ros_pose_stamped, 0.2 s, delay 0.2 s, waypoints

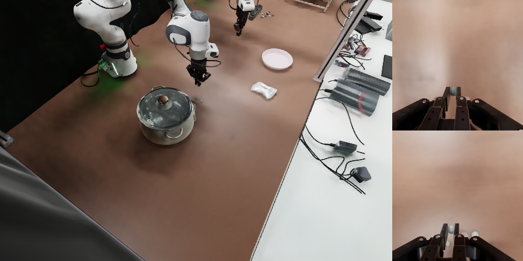R 451 -447 69, 0 -1 -100, 100 -4 0, 15. L 452 48 81, 2 -1 -100, -7 -100 1, 15. Camera 857 -1143 855, -28 47 -84, 85 52 0
right_pose: {position: {x: 0.4514, y: -0.4467, z: 0.0692}, orientation: {x: 0.721, y: 0.693, z: -0.003, w: 0.003}}
right_gripper: {position: 0.0149}
left_pose: {position: {x: 0.4520, y: 0.0481, z: 0.0815}, orientation: {x: 0.999, y: -0.037, z: 0.010, w: 0.004}}
left_gripper: {position: 0.0146}

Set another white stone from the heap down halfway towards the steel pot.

right_pose: {position: {x: 0.4409, y: -0.4901, z: 0.0319}, orientation: {x: 0.720, y: 0.694, z: 0.000, w: 0.001}}
right_gripper: {position: 0.0000}
left_pose: {position: {x: 0.4643, y: -0.0025, z: 0.0355}, orientation: {x: 0.999, y: -0.042, z: -0.001, w: -0.002}}
left_gripper: {position: 0.0003}
